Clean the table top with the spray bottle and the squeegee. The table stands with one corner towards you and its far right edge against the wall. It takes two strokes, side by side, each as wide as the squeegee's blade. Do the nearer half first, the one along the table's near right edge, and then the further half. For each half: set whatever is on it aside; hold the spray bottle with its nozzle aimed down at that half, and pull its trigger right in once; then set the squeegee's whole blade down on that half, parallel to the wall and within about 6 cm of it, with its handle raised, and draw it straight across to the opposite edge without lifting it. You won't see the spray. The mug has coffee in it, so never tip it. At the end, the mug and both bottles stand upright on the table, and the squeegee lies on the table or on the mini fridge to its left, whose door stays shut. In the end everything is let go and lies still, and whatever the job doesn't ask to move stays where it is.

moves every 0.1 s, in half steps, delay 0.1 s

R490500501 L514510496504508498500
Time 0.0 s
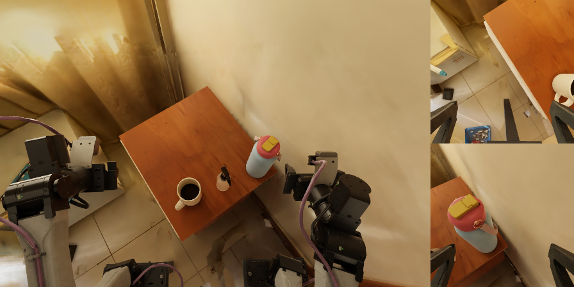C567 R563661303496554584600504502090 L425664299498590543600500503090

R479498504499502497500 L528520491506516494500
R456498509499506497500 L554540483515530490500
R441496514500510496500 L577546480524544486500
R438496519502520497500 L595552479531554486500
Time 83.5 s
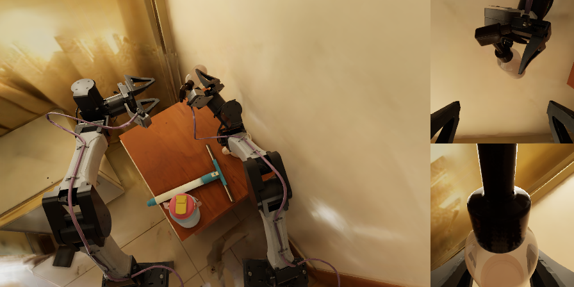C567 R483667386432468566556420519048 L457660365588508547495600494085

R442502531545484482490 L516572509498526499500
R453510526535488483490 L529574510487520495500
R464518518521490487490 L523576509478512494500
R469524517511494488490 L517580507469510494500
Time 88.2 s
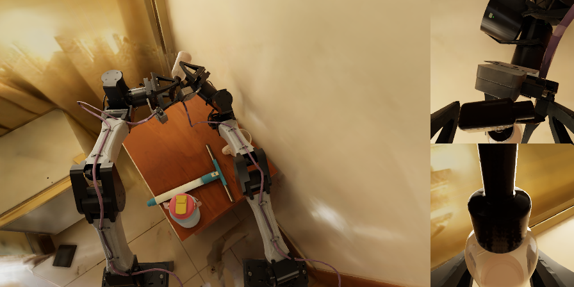C567 R472668393422459546546411499048 L474669372596505528493600507085

R503494502 L500518504482496499500
R502494501 L500522504482498499500
R502494501 L500522504482498499500
R502494501 L500522504482498499500
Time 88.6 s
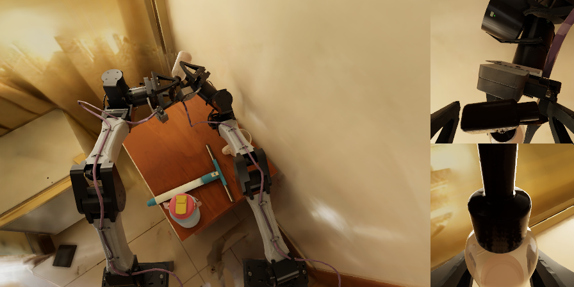C567 R472668393422459547546411499048 L474668373596504528493599508085

R502496501 L499524502482498499500
R502494501 L499524502482498499500
R502496501 L499522502482498499500
R502496501 L500520500482498499500
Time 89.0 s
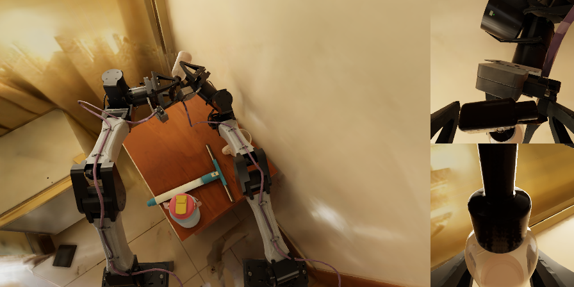C567 R472668393422458547547412499048 L474668373596504528493599508085

R503496499 L500520500482498499500
L500520500482498499500
L500520500482498499500
L500520500482498499500
L500518500484498500500
L500514500488498500500
L500510500493498500500
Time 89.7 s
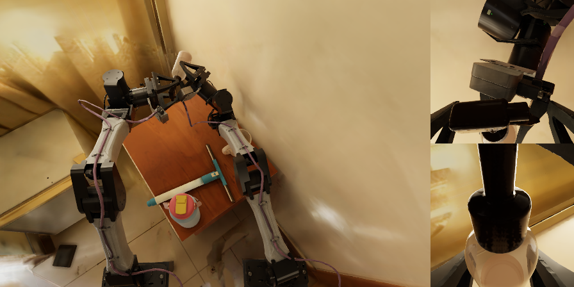C567 R472667393422458547547412499048 L474670373596506529493600502085

L500506500
hold
hold
hold
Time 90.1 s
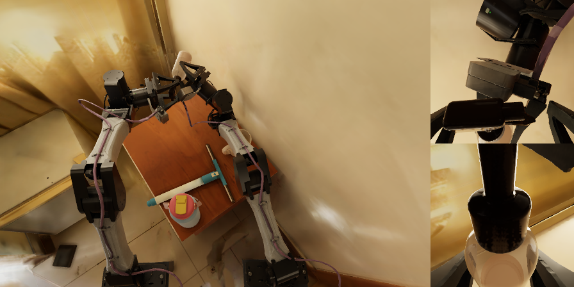C567 R472668393422458547547412499048 L474671373595506529493600500085

L501502498500502500460
L501502498500502500460
R499494497 L501502498500502500460
R501484498 L501512494494502499475
